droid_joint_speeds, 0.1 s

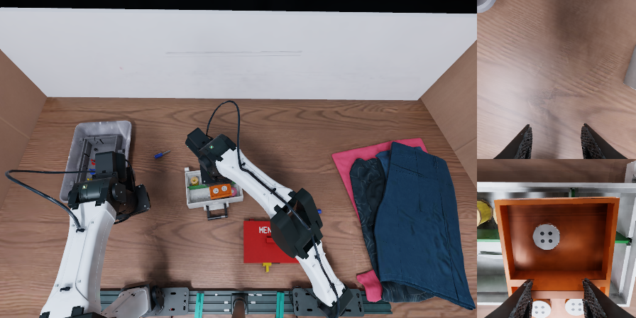R joints 44 134 122 -72 3 34, 354 74 100, 12 4 -99, 17 -99 -2, 32. L joints 9 75 61 -64 -1 -11, 246 296 164, 19 5 -98, 36 -93 2, 32. Camera 41 18 876, 45 -1 -89, 0 -100 1

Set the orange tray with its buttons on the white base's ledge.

[0.03, 0.09, 0.03, -0.02, 0.01, 0.02, 0.72, 0.00, 0.00, 0.00, 0.00, 0.00, 0.00, 0.64]
